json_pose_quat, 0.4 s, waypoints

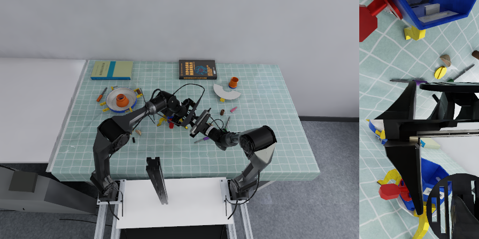R 321 -79 144, 73 65 -21, 66 -60 45, 16. L 332 -68 146, 19 -47 -86, 65 -60 46, 91. Camera -194 -8 968, 52 -2 -85, -1 -100 2
{"right": {"position": [0.321, -0.079, 0.144], "rotation": [0.079, -0.639, -0.442, -0.624], "gripper": 0.016}, "left": {"position": [0.332, -0.068, 0.146], "rotation": [0.261, 0.893, 0.366, -0.003], "gripper": 0.091}}

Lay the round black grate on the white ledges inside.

{"right": {"position": [0.321, -0.079, 0.146], "rotation": [0.079, -0.638, -0.442, -0.626], "gripper": 0.000}, "left": {"position": [0.325, -0.048, 0.192], "rotation": [0.257, 0.894, 0.366, -0.005]}}
